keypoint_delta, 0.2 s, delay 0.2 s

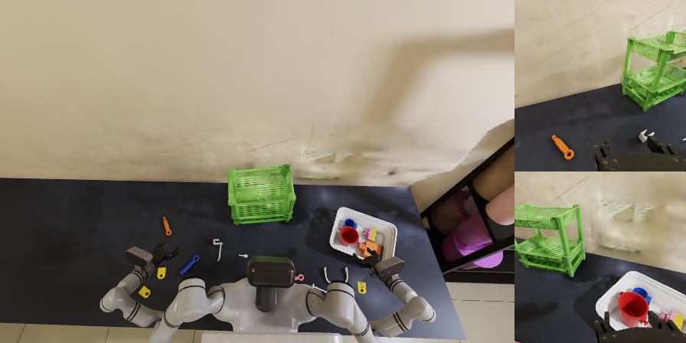R 452 1190 340, -27 60 75, 94 -2 35, 64. L -399 1183 372, 32 57 76, 92 1 -39, 64. Camera 1422, -1 84 54, 100 1 0

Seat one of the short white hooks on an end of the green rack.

L508514526515497485524496502
